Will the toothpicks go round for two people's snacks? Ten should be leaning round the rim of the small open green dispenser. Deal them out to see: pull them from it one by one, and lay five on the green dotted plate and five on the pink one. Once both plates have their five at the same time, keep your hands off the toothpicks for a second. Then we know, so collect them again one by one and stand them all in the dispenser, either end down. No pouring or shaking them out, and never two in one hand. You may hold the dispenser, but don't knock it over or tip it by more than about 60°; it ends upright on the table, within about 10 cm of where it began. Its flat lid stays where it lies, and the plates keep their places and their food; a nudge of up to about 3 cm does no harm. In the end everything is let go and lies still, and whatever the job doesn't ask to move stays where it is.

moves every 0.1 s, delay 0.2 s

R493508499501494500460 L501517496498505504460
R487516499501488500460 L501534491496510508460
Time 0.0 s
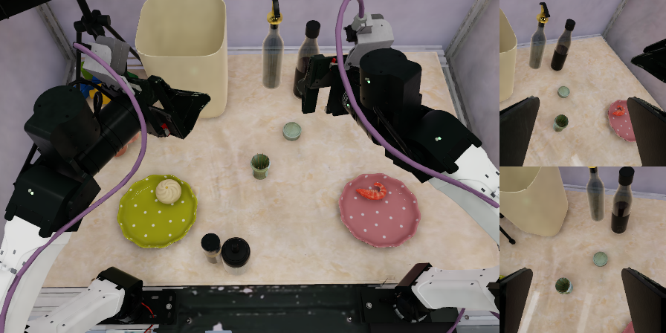C562 R532644368470530591595514527087 L473629351557504582578465448087

R481529498500480498460 L495554487490514515460
R478531497501474498460 L489561481487518521460
R476529497502468497464 L480561478485520526464
R473528495503463496479 L475564476483522529480
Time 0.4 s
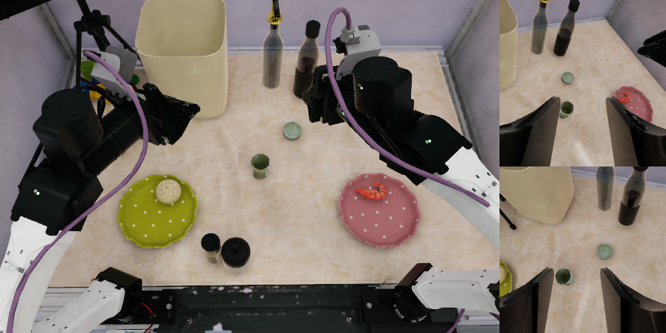C562 R529655367460537584592512538030 L470642351560517578578468447029

R472529496504459495500 L470563477481522533500
R470534497504457494500 L467560479480521534500
R468542500505456492500 L466559483482520536500
R468547501506457492500 L463558486484518536500
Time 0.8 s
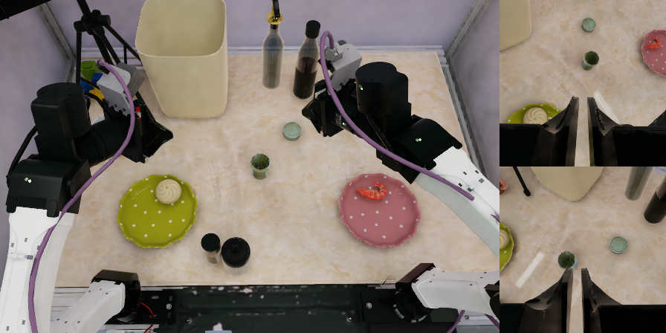C562 R525666367439542567576509564007 L459660348558549565580480443007

R469555503508459493500 L463568491487515535500
R472561505510462494500 L463574499491511534500
R476570505509467495500 L467589499491509529500
R479575504507471496500 L472598499490507526500
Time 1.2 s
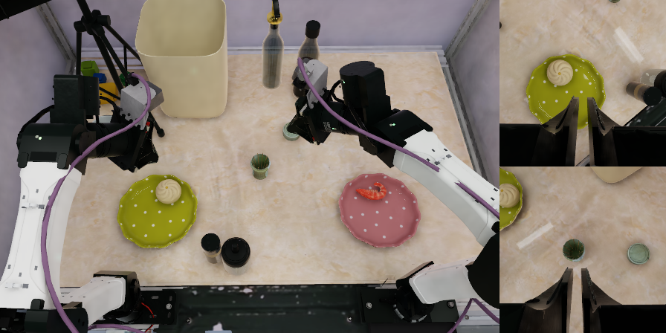C562 R518685369424550541549504587007 L449680347545576546576494435007

R486564501504479497500 L482583496491506518500
R491551500502486498500 L491563494493506512500
R495524500503491501500 L497532499498504506500
R495506502504494503500 L500513503502503503500
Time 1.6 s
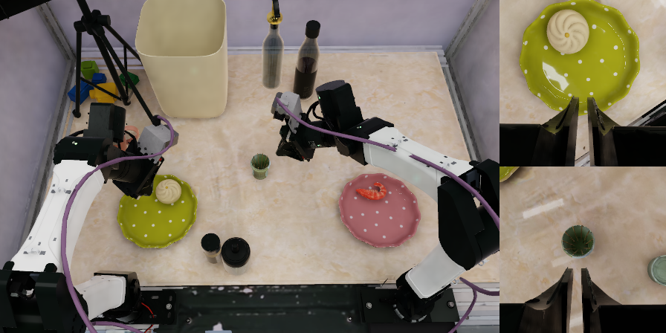C562 R514710368421558522530504595007 L442709342529591529574498432007

R496497502504496504500 L501502505503503501500
R497496501503497503500 L502500503502503500500
R498498501502497503500 L502501500
R498499500502497502500 L502501499
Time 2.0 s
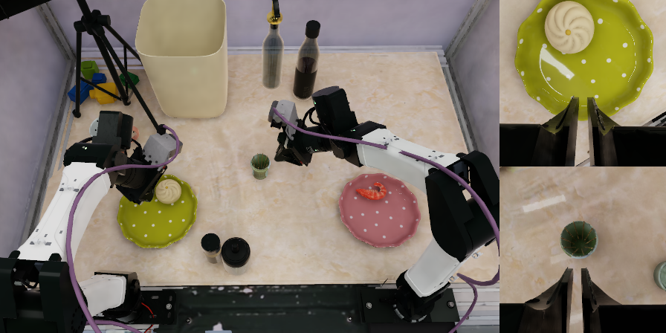C562 R513712369420557521527502596007 L441712343527592530573500432007

R499499500502498502500 L502501499
L502501498
L502501498
L502501498
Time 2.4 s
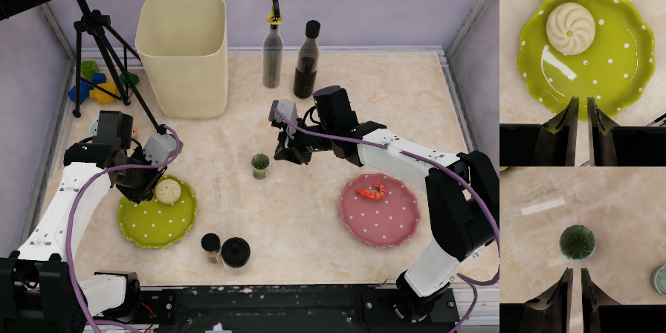C562 R513712369419555521525501597007 L441712343527592530572501431007

L502500499
hold
hold
hold
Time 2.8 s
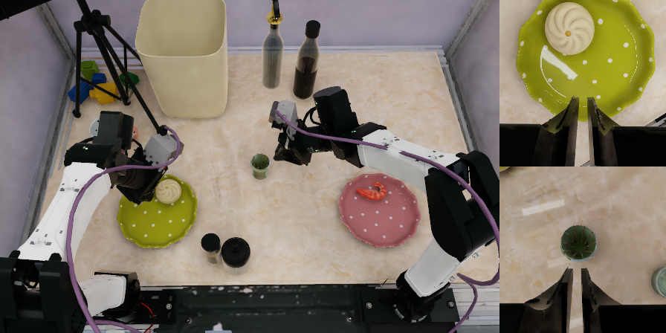C562 R513712369419554520525501597007 L442712343527592529571501430007

R499499507500508501500
R497498514501516502500
R495499516502526504500
R494498516502533505500
R489497510502534505500
R486492508504534506500
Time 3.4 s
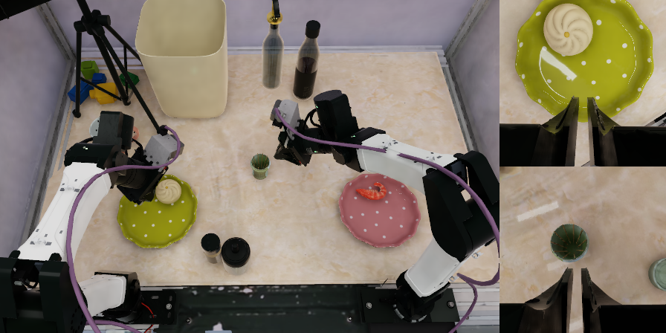C562 R513716371423555532540502592007 L442712343528591529571500430007

R487488506505526505500
R489490502504518504500
R493488503504512504500
R496486505504509503500
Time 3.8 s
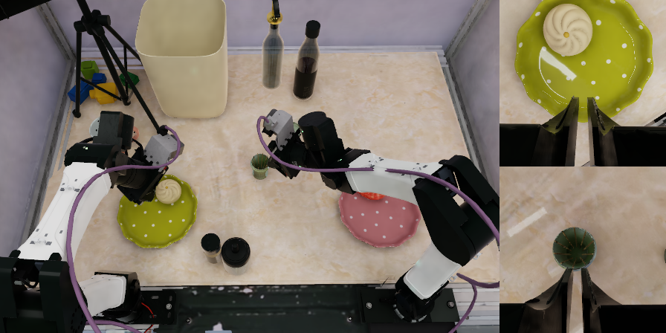C562 R509720368431555547558502582007 L442712343528591529571500430007

R497486505504507503500
R497486504503505503500
R496486503503504503500
R496486502503503503500
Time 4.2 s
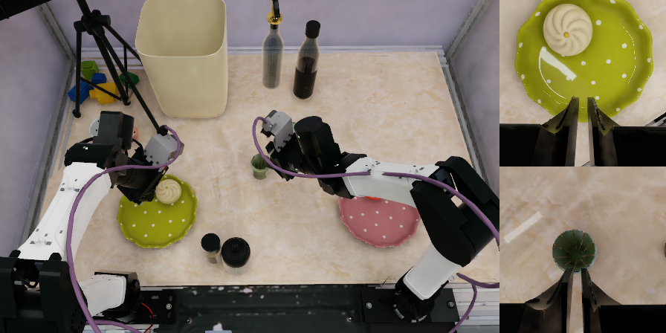C562 R509720369433555551562502579007 L442712343528591529571500430007

R496487502503503502500
R498489502503502502500
R499494502
R500499502
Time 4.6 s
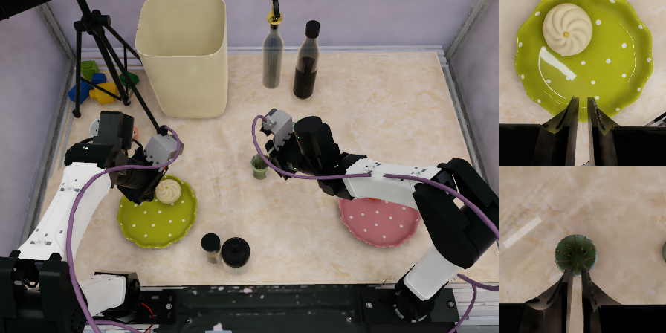C562 R508717369433552553563501578007 L442712343528592529571500430007

R500502501
R500503500
R500503500
R500502500
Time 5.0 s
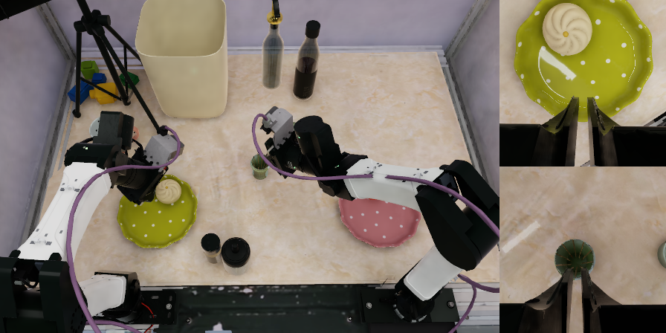C562 R508716370434551555564501577007 L442712343528592529571500430007

R500502500
R500502500
R500502500
R500502500
R501502500
R501502500
R501502500
R501502500
R500502500
R500502500
R500502500
R499504499
R498507498499500498500
R498506498
R498505498
R498502498
R498501499
R498501499
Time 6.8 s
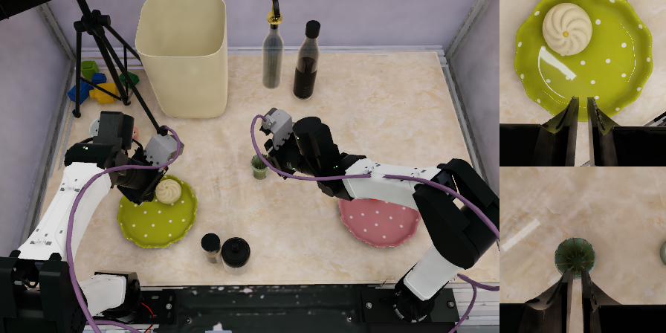C562 R508717369434552554564501577007 L442712343528592529571500430007

R498501499
R498501499
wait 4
R500501500499500500500
R500505500
R501508499498500499500
R501510499497500498500
R501508499
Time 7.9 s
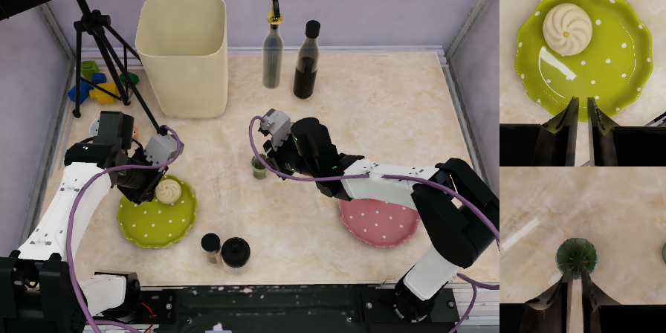C562 R508718369435553554564501577007 L442712343528592529571500430007

R500506499
R500503499
R500502499
hold
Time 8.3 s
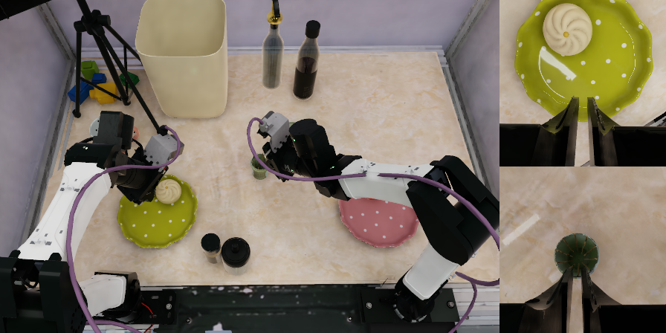C562 R508721369435555553564501577007 L442712343528592529571500430007

hold
R500501500499500500494 L505499504502499499500
R500501500499500500494 L510498509504498497500
L521497516507498494500
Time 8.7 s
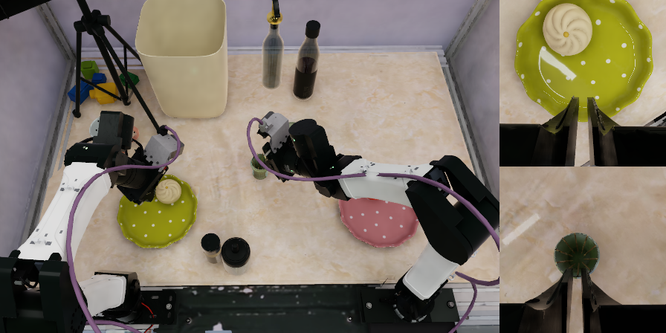C562 R508721369435555553564501577002 L442712343528592529571500430007

L529495523511497492500
R500493500501500501500 L541494528513498489500
R500486501503500502500 L549494530514498486500
R500479499500500501500 L555492531515498484500
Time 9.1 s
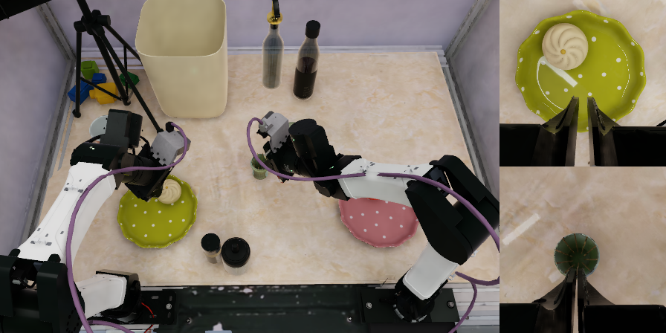C562 R508721369435555553564501577000 L449711347533588535571502429007

R501473498498500499500 L559491531515498483500
R501460498 L563487533516499482500
R501450498 L565484535517499481500
R506451495500501499500 L563486536518499481500
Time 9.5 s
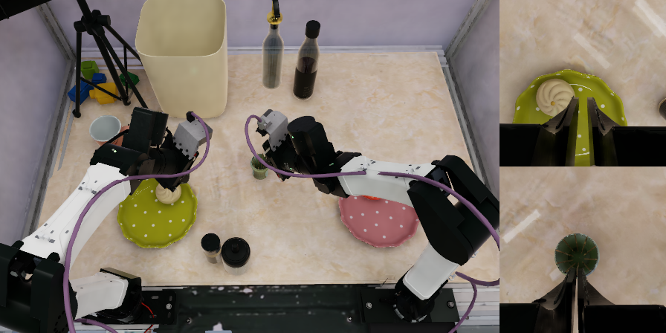C562 R507717369436557552564502577000 L467708354545577545569502427007

R511457492 L561488536518499482500
R523472486496502496500 L556493533517498483500
R533483483494504493500 L552496530515498484500
R545490479492506491500 L543499526513498487500
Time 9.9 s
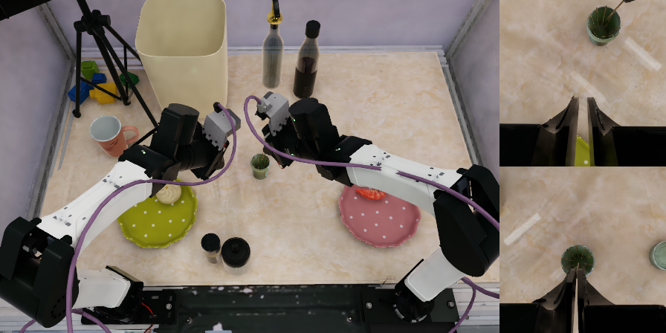C562 R508704369436556552564501577000 L487706362558563551565501424007

R553493478491507490500 L536500522511498489500
R563495477490508489500 L525499518510497491500
R568499475489509487500 L518498514508497493500
R572506470487508486500 L509504511507497494500
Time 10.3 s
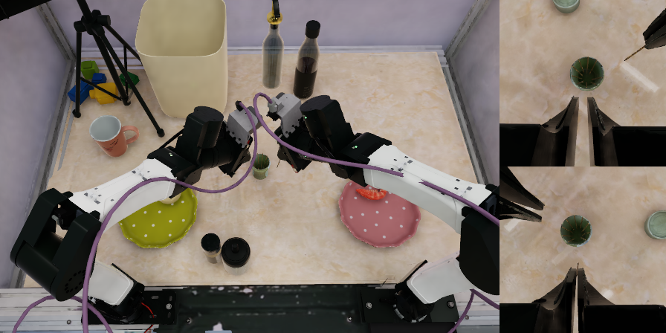C562 R519701363443565550568502574000 L499708367565554554564500423007

R574512466486508485500 L503512508505497496500
R576516464485508485500 L498519505503497498500
R576519463484507486500 L496521503502497499500
R573521464484507487500 L496514503502497499500
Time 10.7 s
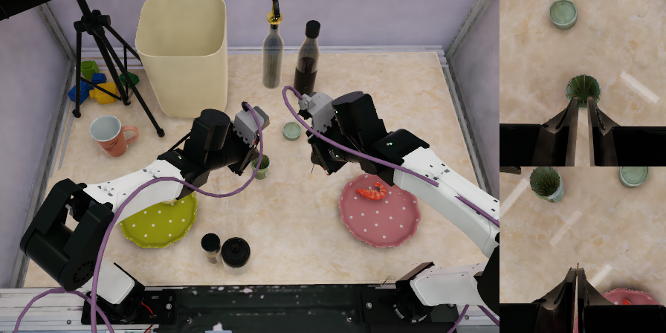C562 R539699358456575549575501566000 L502711368566551555564500423007

R569521465484506488500 L496507503502497499500
R561523466486504490500 L497503503503497499500
R556523469487504492500 L497501503503497499500
R547526472488503494500 L496501503503497499500
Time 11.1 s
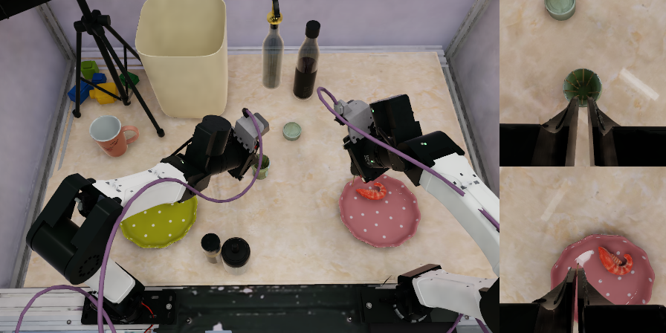C562 R560703352471585544582499557000 L502714368566552555564500423007

R540526476490503495500 L496502503502497499500
R528524479491502498500 L496502502502497499500
R519521481493502499500 L497502502502498499500
R510513485495500501500 L498500503
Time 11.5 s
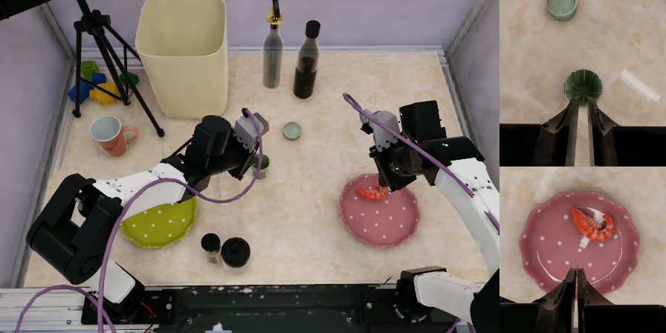C562 R574709347480590538586498551000 L502714368566551556564501424007

R504509487496499501500 L499498503
R501506490497499502500 L500497502
R500505490497499502500
R500506490497499502500
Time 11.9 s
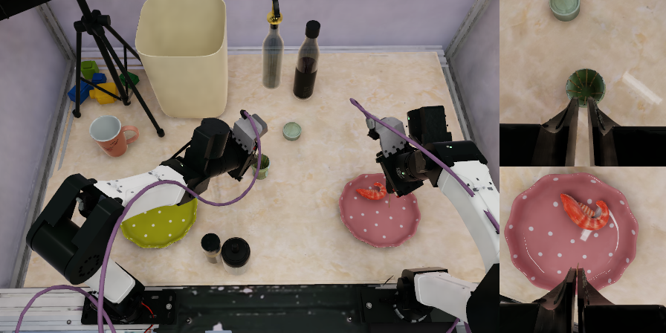C562 R576711346481591537586498550000 L501714369565549557565502424007

R500505490497499502500
R500505490
R500503492
R500501496
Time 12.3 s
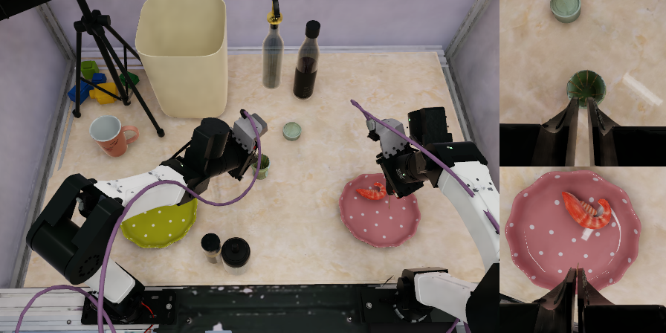C562 R577712345479591535586500551000 L501714369565549558565502424007

hold
hold
hold
hold
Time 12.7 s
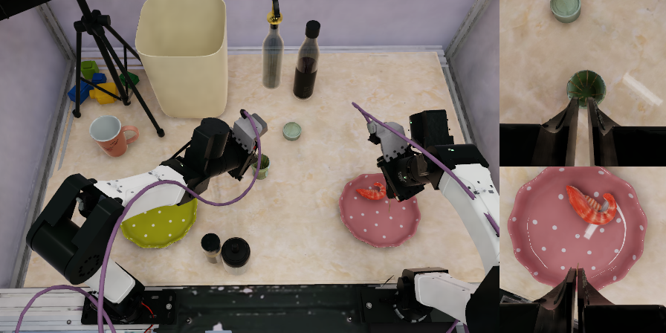C562 R576712344478591534586501551000 L501714369565549558565502424007

R505508498495503496500 L499503499
R509516496490505492500 L499505499498500501500
R514526494481507487500 L499508499
R518532494474509483500 L500510499497500502500
R516534499473509482500 L500514499497500503500
R514532506476508483500 L500516498496500503500
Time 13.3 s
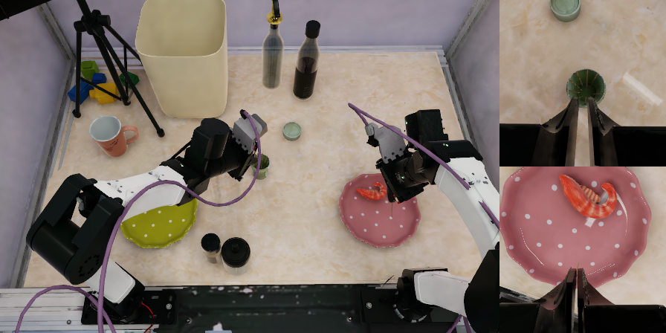C562 R579719341486597520588503548000 L501715369565549557565501424007

R506530515487505488500 L499516499496500503500
R499529520495503493500 L499514499496500503500
R497527514499501495500 L499513499497500502500
R498525510500501496500 L500511499497500502500
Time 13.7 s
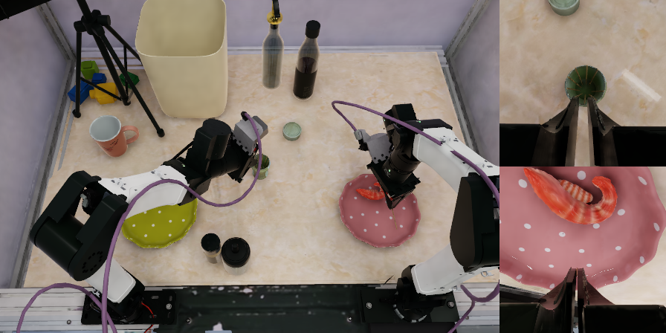C562 R581729343497600499590503544000 L501718368564552556565501424007

R499518506500501497514 L500509500
R500513503500501497508 L500507500
R500509502500501497507 L500506500
R500505502500501497500 L500505500
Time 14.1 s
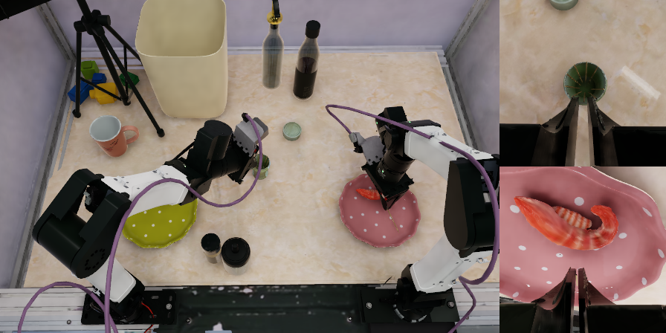C562 R581734345497600498590503543011 L501719368564553555565500424007

R500504502500501497500 L500505500
R500504501500501497500 L500504500
R500504501500501497500 L500503500
R500504501500501497500
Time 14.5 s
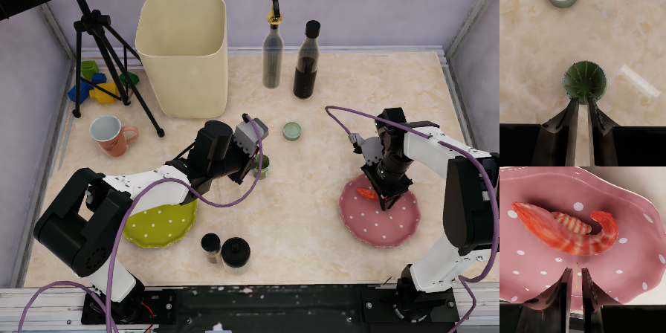C562 R581734345497600498590503543008 L501720368564554555565500424007

R500503501
R501502500
hold
hold
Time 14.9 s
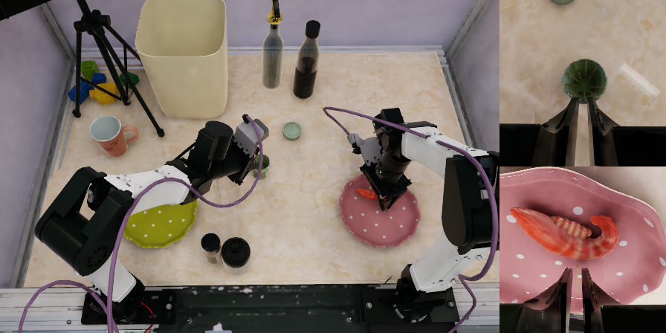C562 R580735345499600498590501543008 L501721368563555555565500424007

hold
hold
hold
L501498501
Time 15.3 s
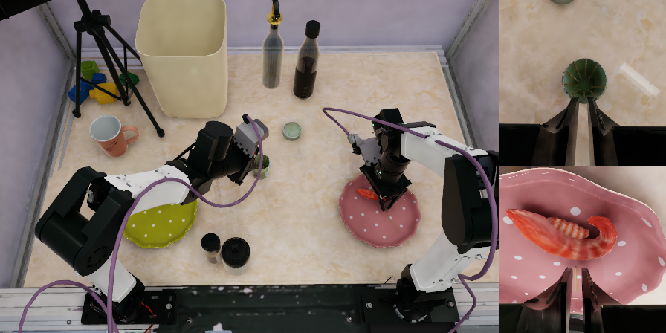C562 R581735345500600498591501543008 L501721368563555555565500424007

hold
hold
L501498501
L501498501
L501498501
L501498501
L501498501
L501498501
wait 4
R496487498500499501500 L499500500500500500493
R492475496499498502500 L499500500500500500493
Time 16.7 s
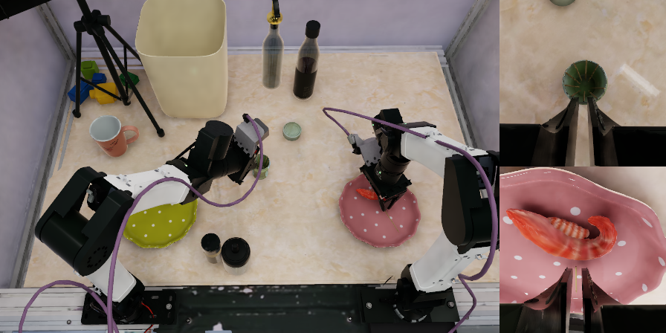C562 R581735345500600498591501543007 L501720368563555555565500424007

R482465503504496504500
R472457513510494507500
R460457521516493510506 L501493500502500499500
R453460524518492513506 L501486501503500498500
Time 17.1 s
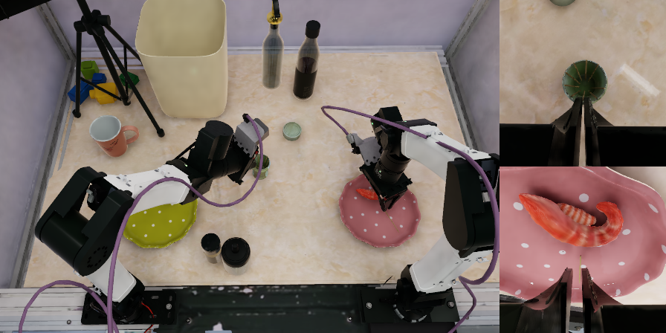C562 R578729345499600500589501546007 L501720368563555555565500424000

R446463525519491515505 L501479499501500500500
R440465529521489518500 L500473498499499501500
R433464535524488521500 L500461498499499502500
R428462540526487523500 L498455496
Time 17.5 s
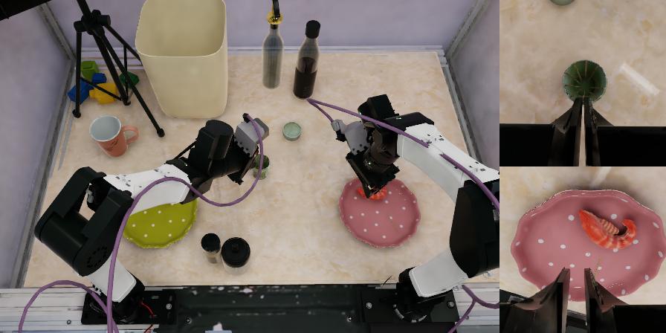C562 R565720350488598514583502556013 L501719368563556554565500424000

R424461543527487526500 L491458491497497504500
R422460544528486528500 L483465485495496506500
R422462543528486529500 L470478477491492510500
R421464541527485530500 L460489470488489513500
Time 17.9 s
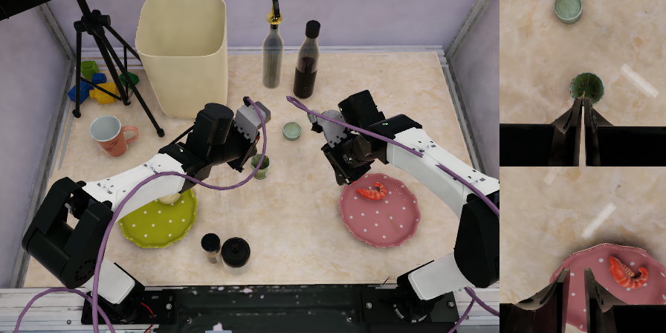C562 R546715357468590529573504568013 L500705369561556556567500426000

R425470537524486530500 L448500462484486516500
R429478532521486528500 L441507458482484517500
R436486527517487526500 L436513455481483518500
R441490524514488524500 L433517454480482518500
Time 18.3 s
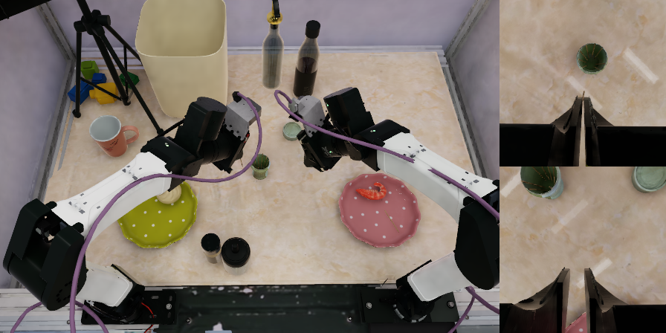C562 R528709366444573540562505578013 L490701361549568554574500433000

R449490520512489521500 L434521457480482516500
R455489518511491519500 L435525460480482515500
R464489514509493515500 L442534464482484512500
R472489511507494512500 L448543466483486511500
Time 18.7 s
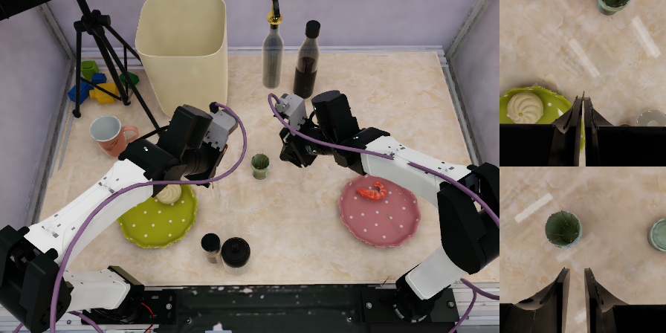C562 R515711371430560539554508584013 L474703350532581549584500445000

R480496509506496509500 L459544471486490509500
R485504507505497507500 L468539477489492507500
R489510504503498505500 L480525484494495505500
R491514501501498504500 L487515489497497503500
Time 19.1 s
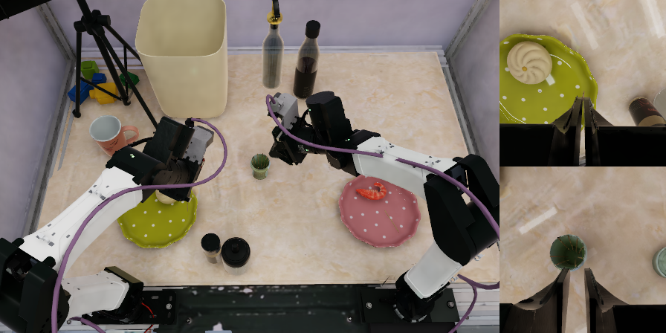C562 R511712372426555539551508586013 L461713343520590539590500456000

R491506501502498504500 L493508493
R490498503503498505500 L494506494
R489492504503498505500 L494507494
R489491504503498505500 L494507494
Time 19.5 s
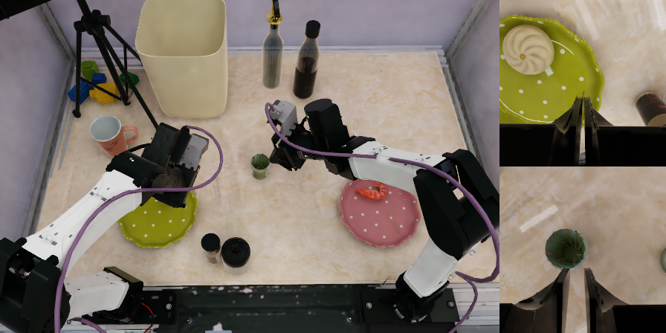C562 R512718371427556538551509585013 L460715341518591538590500457000

R489492504503498505500 L494506495
R490492504503498505500 L495505496
R491493504503498505500 L497503498
R493494503502499503500 L498501500
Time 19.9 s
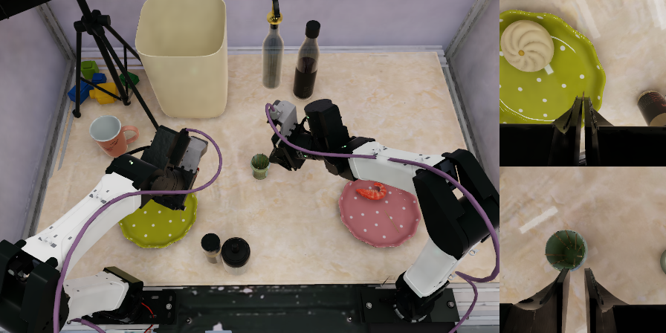C562 R510717372425554538551508586013 L459717340517591537591500458000

R496496502
R498497501
R499498501
hold
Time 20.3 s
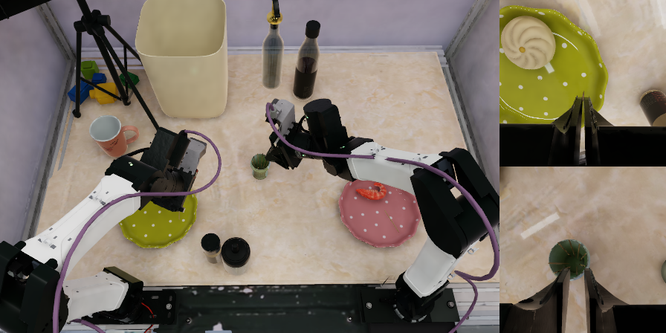C562 R509716372423552538549509587013 L458717340516592537591501458000

hold
hold
hold
hold
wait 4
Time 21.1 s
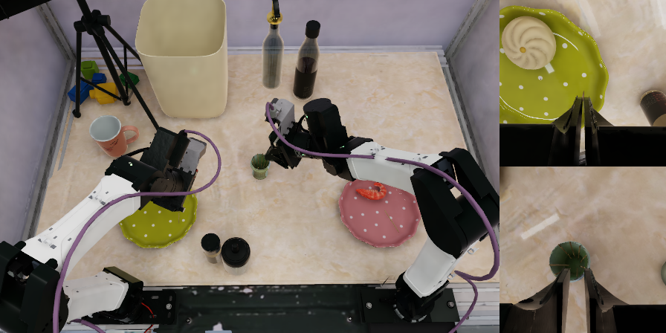C562 R508716373423551539549508587013 L458717340516591537591501458000

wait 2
R501503500 L498505496493500503500
R501505499 L497511492487501506500
R502507499498500499500 L496517490478501510500
R502509499 L495520488471501513500
R502511499497500498500 L497521493470501514500
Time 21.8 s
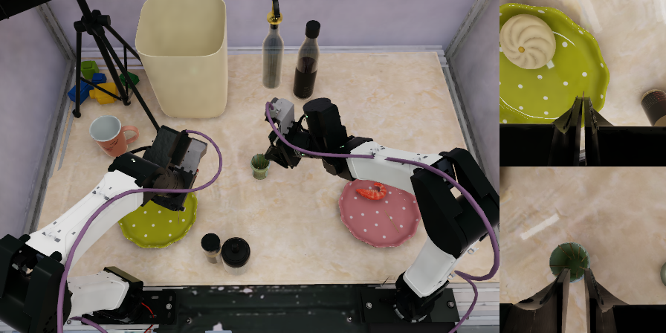C562 R508716373423551538549508587013 L458720340512595530591501458000

R502512499497500498500 L499523496471501513500
R502510499 L503526502481501508500
R502509499 L505530507489501504500
R502507499 L502529501493501502500
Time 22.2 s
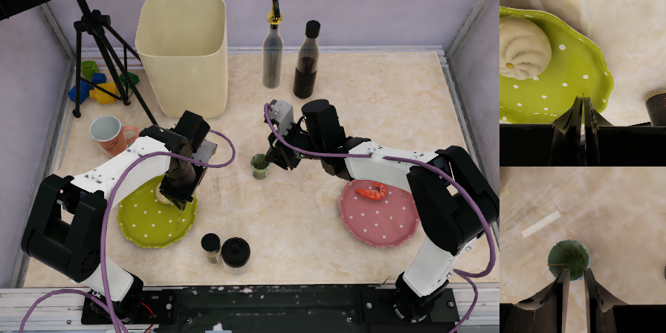C562 R508719372424553537549510586013 L459726343500600506591502458000

R502506499498500499500 L500526497494501501500
R502505499 L498518493494501501514
R502504499 L497513490494501501508
R502503499 L497511489494501501507
